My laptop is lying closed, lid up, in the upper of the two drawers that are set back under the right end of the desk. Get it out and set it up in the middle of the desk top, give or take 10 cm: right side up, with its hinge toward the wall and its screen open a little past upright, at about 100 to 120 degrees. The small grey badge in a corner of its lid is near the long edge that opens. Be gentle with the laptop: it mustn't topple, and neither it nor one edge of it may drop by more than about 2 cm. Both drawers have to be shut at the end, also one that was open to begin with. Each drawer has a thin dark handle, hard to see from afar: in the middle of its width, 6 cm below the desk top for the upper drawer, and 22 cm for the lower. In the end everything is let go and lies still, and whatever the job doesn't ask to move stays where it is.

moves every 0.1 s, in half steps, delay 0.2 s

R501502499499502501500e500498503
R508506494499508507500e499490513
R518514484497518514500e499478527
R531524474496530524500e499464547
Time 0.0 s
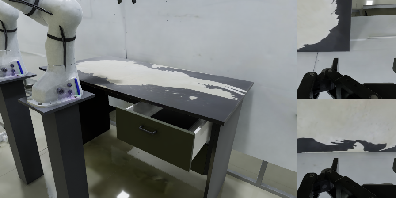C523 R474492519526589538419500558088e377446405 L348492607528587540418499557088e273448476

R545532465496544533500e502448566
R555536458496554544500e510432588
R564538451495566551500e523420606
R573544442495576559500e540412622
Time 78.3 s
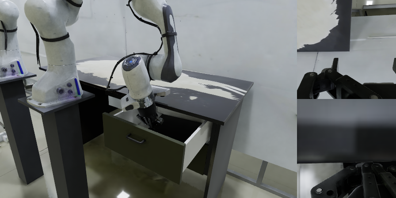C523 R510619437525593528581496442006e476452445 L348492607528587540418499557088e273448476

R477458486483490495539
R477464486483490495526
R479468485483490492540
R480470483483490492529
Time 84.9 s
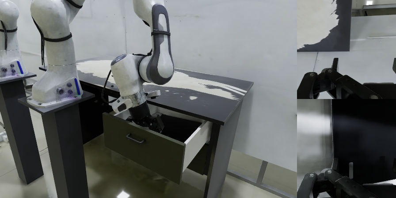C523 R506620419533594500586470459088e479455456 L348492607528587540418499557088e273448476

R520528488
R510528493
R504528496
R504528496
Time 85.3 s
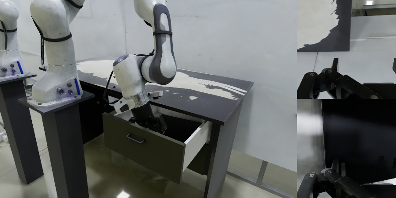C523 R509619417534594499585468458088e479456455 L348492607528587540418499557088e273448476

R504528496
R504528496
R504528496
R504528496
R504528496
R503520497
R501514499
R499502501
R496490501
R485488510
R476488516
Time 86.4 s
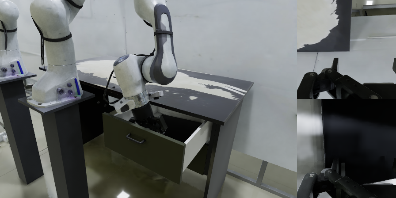C523 R509620417534594500585469458088e479456455 L348492607528587540418499557088e273448476

R475486517
R468488522
R462490525
R459492527
R458492529
R500500500
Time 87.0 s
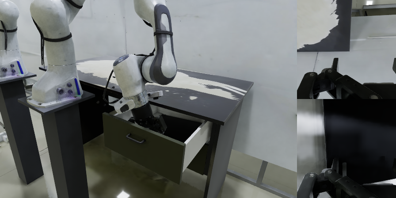C523 R509620418533594500586470459088e479456455 L348492607528587540418499557088e273448476

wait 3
R499502501
R496504501
R490506504
R489508506
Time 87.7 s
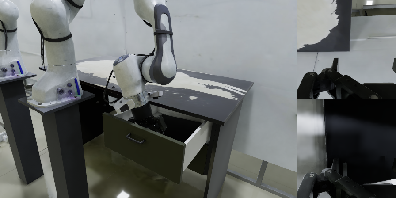C523 R509620418534594500586469458088e479456455 L348492607528587540418499557088e273448476

R486510509
R483514512
R480516512
R478518514500500500500
R476520516
R472524517
R469526520
R466528523
R466528523
R466528523
R466528523
R466528523
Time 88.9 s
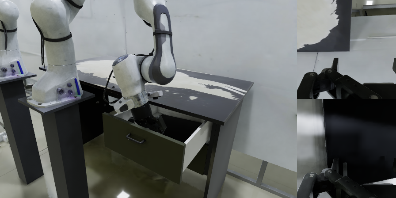C523 R508620418534594500585469457088e479456456 L348492607528587540418499557088e273448476

R466528523
R466528523
R466528523
R466528523
R466528523
R466528523
R473522519
R479516516
R489504509
R499492501
R499478501
R499466501
R499466501
R500466503
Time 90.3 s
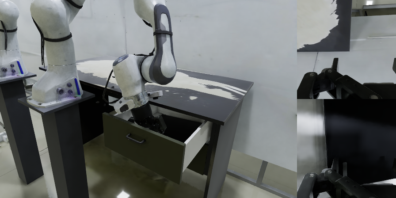C523 R508619418534594500586470458088e479456456 L348492607528587540418499557088e273448476

R499468504
R497472506
R496476507
R493482507
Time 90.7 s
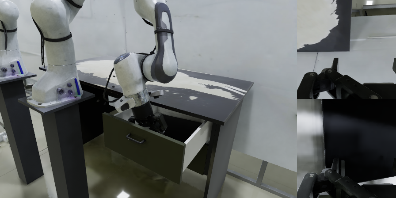C523 R509618417533594500586470459088e478454456 L348492607528587540418499557088e273448476

R490490507
R492496506
R496500504
R500504503
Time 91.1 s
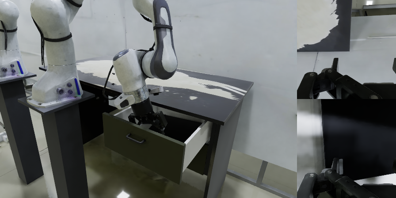C523 R509615417534594500585469458088e476452455 L348492607528587540418499557088e273448476

R503504503
R503504500
R501504499
R501504499
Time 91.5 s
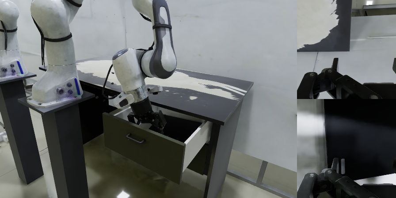C523 R508615418533594500586470458088e476451456 L348492607528587540418499557088e273448476

R501506499
R501506499
R501506499
R501506499
R500506497
R500506497
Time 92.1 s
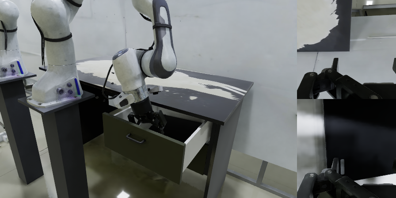C523 R508615418534594500586469458088e476451456 L348492607528587540418499557088e273448476

R500506497
R499506499
R499506499
R500504497
R501504499
hold
R504500499
R504500499
R504500499
R497502503
R489504509
R480506514
R475506517
R471504519
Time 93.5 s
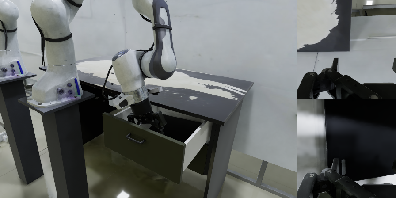C523 R508615418533594500586470459088e476452456 L348492607528587540418499557088e273448476

R472502517
R479504513
R483508509
R487512504
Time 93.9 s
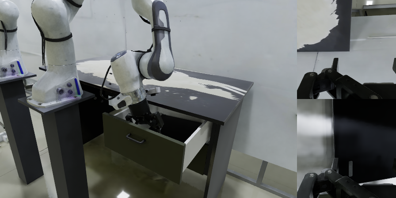C523 R505617420532595501586471459088e477453457 L348492607528587540418499557088e273448476

R489510503
R490506502494500497500
R493502502494500497500
R496498501494500497500
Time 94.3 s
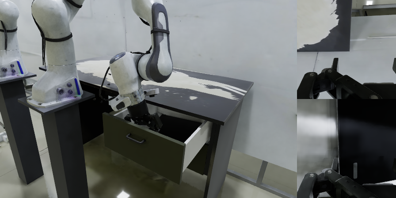C523 R504619421532595502586471458088e478454458 L348492607528587540418499557088e273448476

R497498500494500497500
R497496500494500497500
R496498499
R494498500
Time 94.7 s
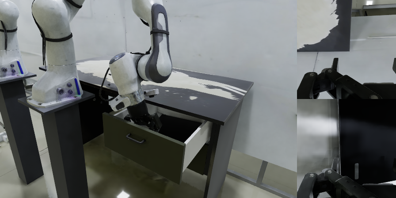C523 R504619421533594501586471458088e478455459 L348492607528587540418499557088e273448476

R493498502
R493498502
R496498501
hold
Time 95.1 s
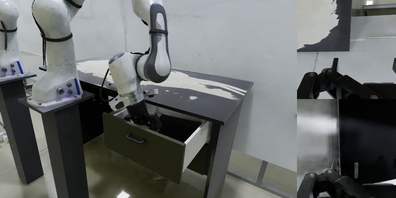C523 R504619421533594499586469459088e478455460 L348492607528587540418499557088e273448476

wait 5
R501500501
R503504500
R503508500
R503512500
R503518500
R501522499
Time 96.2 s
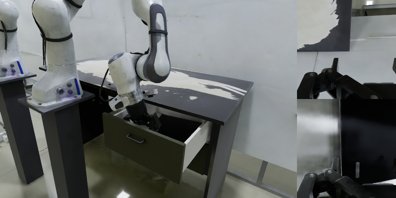C523 R503619421533594499586469459088e478455460 L348492607528587540418499557088e273448476

R503526497
R503528497
R504526496
R507522496
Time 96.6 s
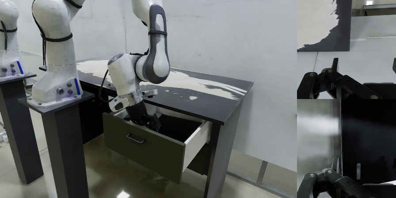C523 R503620421534594499585469458088e478455460 L348492607528587540418499557088e273448476

R508518494
R511516494
R511516494
R508514494
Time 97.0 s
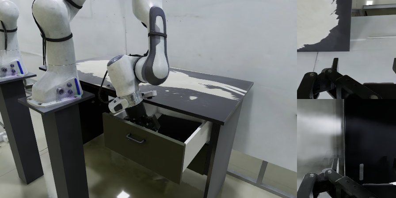C523 R503621422534594500586469458088e479456460 L348492607528587540418499557088e273448476

R504512496
R500508500
hold
hold
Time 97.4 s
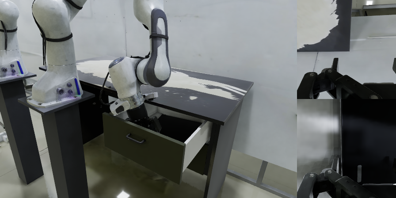C523 R504623421534594499586469459088e480458460 L348492607528587540418499557088e273448476

R500496503
R500496503
R500496503
R500496503
R500496503
R499496501
R500496500
R500496500
R500496500
R500496500
R500496500
R500496500
R500496500
R500496500
R500496500
R500496500
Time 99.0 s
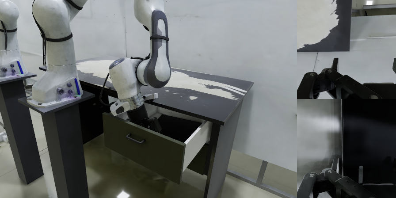C523 R504624421533594499586469459088e481459460 L348492607528587540418499557088e273448476

R500496500
R503496500
R504496499
R507498496
R508498494
R510500490
R513502487
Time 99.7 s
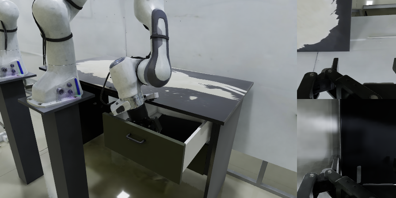C523 R505623421533594499586469458088e480458460 L348492607528587540418499557088e273448476

R514502486
R514502486
R518502484
R522502480
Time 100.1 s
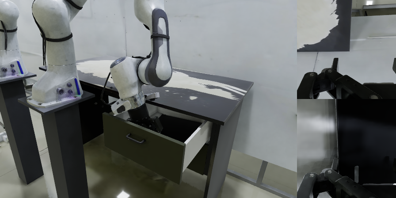C523 R505623420534594498585469458088e480458460 L348492607528587540418499557088e273448476

R525502477
R529502476
R532502473
R536502468
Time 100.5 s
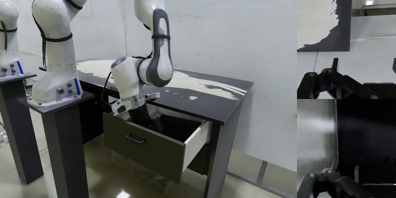C523 R505623420533595499586470458088e480458460 L348492607528587540418499557088e273448476

R536500468
R536500468
R535500470
R535500470
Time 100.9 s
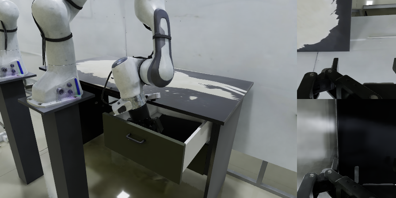C523 R505623420532595500586471458088e480458459 L348492607528587540418499557088e273448476

R535500470
R535500470
R535500470
R535500470
R536500468
R535500470
R535500470
R535500470
R536498468
R536496468
R536492468
R536488468
R536486468
R538482467497498494500
R539476468497498494500
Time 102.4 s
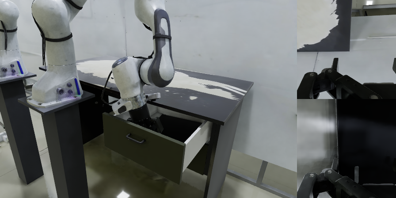C523 R505623420531595500586472458088e480458459 L348492607528587540418499557088e273448476

R539472468497498494500
R539466468497498494500
R541462467498498493500
R541458467498498493500
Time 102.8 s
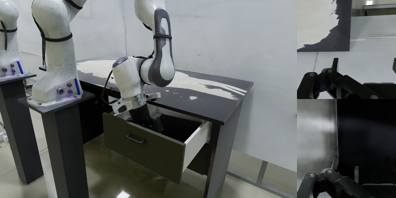C523 R505622420531595500586472458088e480458459 L348492607528587540418499557088e273448476

R541456467498498493500
R542454465498500490500
R542452465498500490500
R543450464498500490500
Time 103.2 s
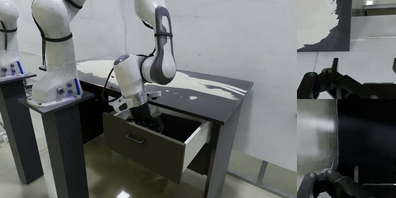C523 R505621420529596500587473458088e479456459 L348492607528587540418499557088e273448476

R543450464498498490500
R545450465498498490500
R546450464498500490500
R546452464498500490500
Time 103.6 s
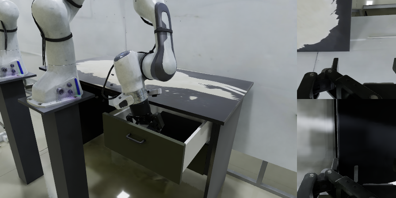C523 R505618420529596500587473458088e477454459 L348492607528587540418499557088e273448476

R548452463498500490500
R548454463498498490500
R548454463498498490500
R548460463498498490500
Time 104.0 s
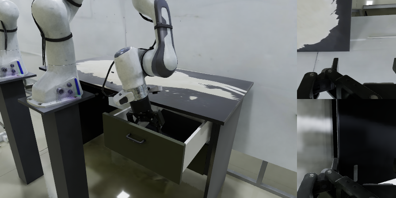C523 R506614420529596500587473458088e475451458 L348492607528587540418499557088e273448476

R548464463498498490500
R546470464498500490500
R546474464497500489500
R546476464497498489500
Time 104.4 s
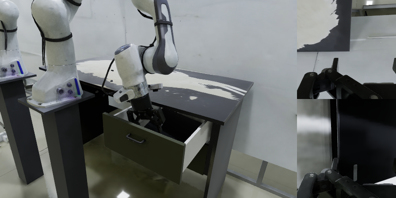C523 R506612420529596500587474458088e474449458 L348492607528587540418499557088e273448476

R546476464497498489500
R546476464497498489500
R546476464497498489500
R546476464497498489500
R546476464497498489500
R546476464497498489500
R546476464497498489500
R546474464497498489500
R543474464497498489500
R543470464497498489500
R543468464497498489500
R543466464498498490500
R542466465498498490500
R542468465498498490500
R542470465498498490500
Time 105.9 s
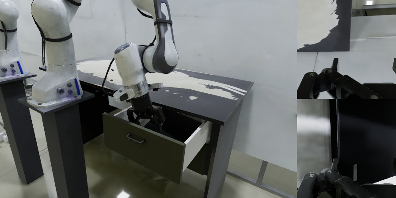C523 R506611420529596500587473458088e473448457 L348492607528587540418499557088e273448476

R541474467498498490500
R541476467498498490500
R541476467498498490500
R541476467498498490500
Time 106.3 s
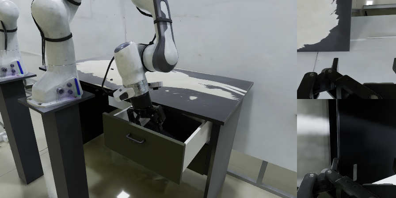C523 R506610420530595500587473458088e472448457 L348492607528587540418499557088e273448476

R541476467498498490500
R541476467498498490500
R541476467497498492500
R541476467497498492500
R541476467497498492500
R541476467497498492500
R536480468498498490500
R532484473498498490500
R527490478498498490500
R520494483498498490500
R511496489498498490500
R503498494497498492500
R497498500497498492500
R493498504498496493500
R489498509497494494500
R485498513499494496500
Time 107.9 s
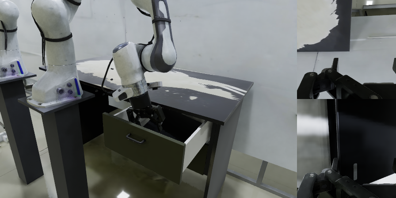C523 R506610419531595499585471457088e472447457 L348492607528587540418499557088e273448476

R483498514499494496500
R483496517500494494500
R486496514500494494500
R490494510500494494500
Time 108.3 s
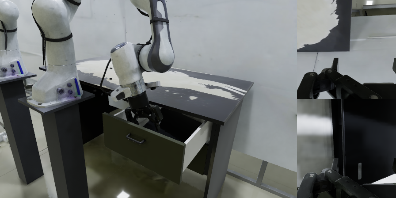C523 R504610421531595499585471457088e472447458 L348492607528587540418499557088e273448476

R494494506499494496500
R500494503499494496500
R500494503499496496500
R500496503499496496500
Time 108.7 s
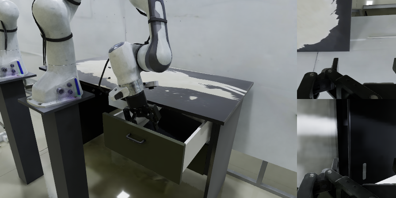C523 R503610422531595499586471457088e472447459 L348492607528587540418499557088e273448476

R500496503499496496500
R500496503499496496500
R500498503
hold
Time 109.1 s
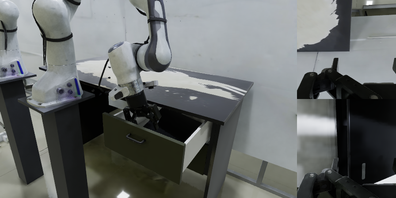C523 R503610422532595499586470458088e471447459 L348492607528587540418499557088e273448476

hold
R500484503501498504500
R500468503502496507500
R501446504502490516493
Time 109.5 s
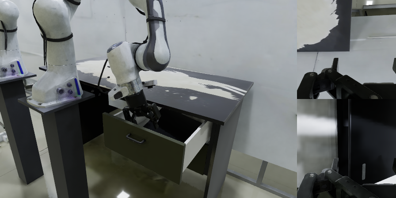C523 R503610422533594499586469459088e471446460 L348492607528587540418499557088e273448476

R502430507505484521493
R510438504503476520493
R515452496503468514500
R514474486502462513500
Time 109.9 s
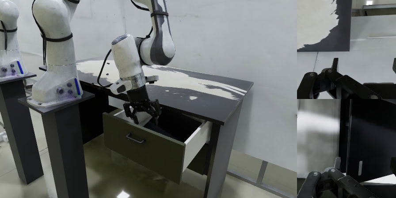C523 R503602423525597502592477467081e466441457 L348492607528587540418499557088e273448476

R510492481503458514500
R512504481502456516500
R517512486503454514500
R518514487503454511500
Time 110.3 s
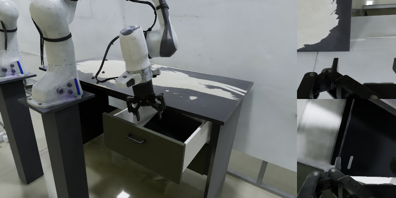C523 R505599422519598508597482486081e461437453 L348492607528587540418499557088e273448476

R520516483503452511500
R524520478502452513500
R529522473500452511500
R534526471499452513500
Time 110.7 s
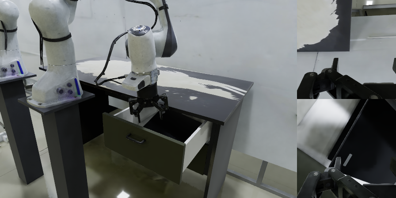C523 R505599421512598514598487512081e461437452 L348492607528587540418499557088e273448476

R534532468499450513500
R533538466497448514500
R532542464497446514500
R531544463496444516500
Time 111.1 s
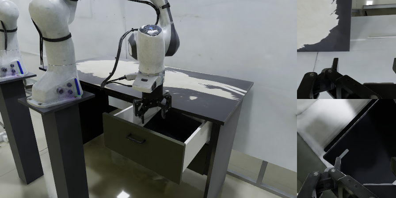C523 R508598420503598518591490539081e462438451 L348492607528587540418499557088e273448476

R532544461496444516500
R532544461496444516500
R532544461495444514500
R525540466493460513500
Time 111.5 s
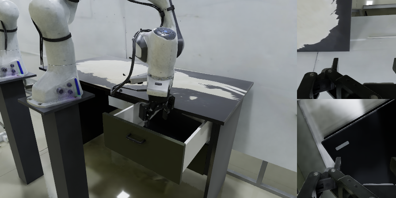C523 R510599418495598519580492560081e465440450 L348492607528587540418499557088e273448476

R524540467493462513500
R521538467493462513500
R522536469494462511500
R524536467494462511500
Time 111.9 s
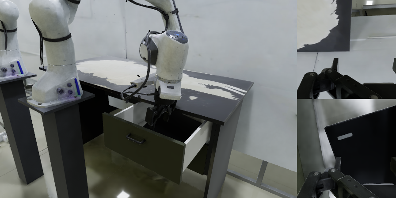C523 R513601416488598517565494576081e468443450 L348492607528587540418499557088e273448476

R524538467495460514500
R522538466495462514500
R519536469494472511500
R515534470492484509500
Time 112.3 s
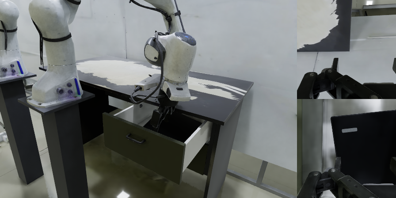C523 R514602415483597516551495586081e470445450 L348492607528587540418499557088e273448476

R511532474493490507500
R510530476493492507500
R510528476493494507500
R510528476493494507500
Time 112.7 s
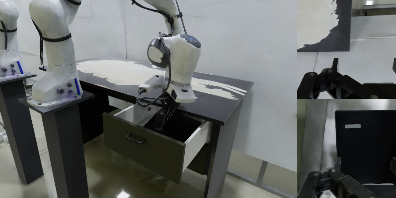C523 R515603414481597515545495589081e472447450 L348492607528587540418499557088e273448476

R510528479493496507500
R505524486494500506500
R503516491496502504500
R500506497
